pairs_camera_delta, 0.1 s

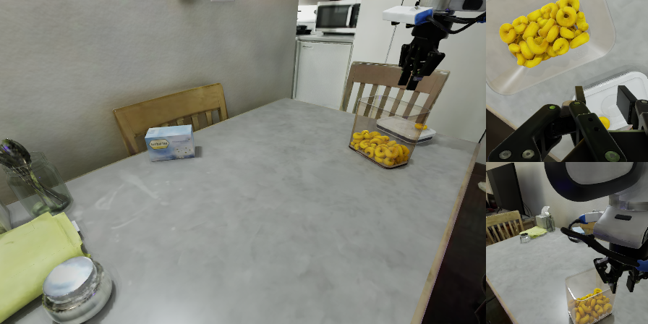R 454 -217 648, -3 81 58, 1 -58 81, 38. Camera 365, -3 -85 -53

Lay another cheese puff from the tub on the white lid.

position x=-36 y=+16 z=-18 rotation rx=+3.6 ry=+1.6 rz=+2.2
